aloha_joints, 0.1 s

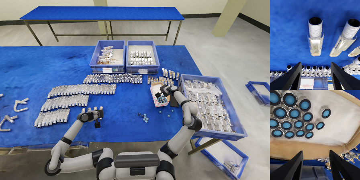R joints 41 153 54 -85 29 -13 -50, 612 -304 131, 41 -6 -91, 80 50 33, 41. L joints 39 96 65 -132 -39 -48 -49, 430 308 79, 54 6 -84, -11 99 -1, 45. Camera -69 18 1013, 63 -3 -77, -4 -100 2
[0.679, 1.684, 1.139, -2.296, -0.677, -0.836, -0.862, 0.50, 0.720, 2.678, 0.939, -1.478, 0.505, -0.233, -0.865, 0.46]

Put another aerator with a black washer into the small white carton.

[0.679, 1.684, 1.139, -2.296, -0.677, -0.836, -0.862, 0.51, 0.654, 2.575, 0.887, -1.575, 0.456, -0.288, -0.929, 0.48]
